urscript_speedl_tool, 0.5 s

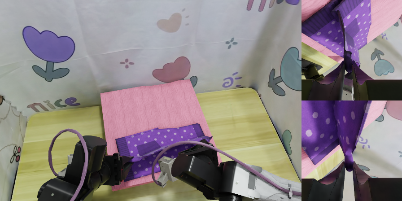R 158 668 278, -12 62 77, -22 -77 59, 12. L -64 645 219, 28 78 56, -4 -58 82, 12. Camera 834, 0 84 55, 100 0 0

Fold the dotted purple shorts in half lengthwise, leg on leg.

speedl(in_tool([-0.004, -0.070, 0.000, -0.08, 0.20, 0.01]), a=5) # right
rq_move(255) # right
speedl(in_tool([0.001, -0.067, 0.027, -0.28, -0.16, 0.14]), a=5) # left
rq_move(255) # left
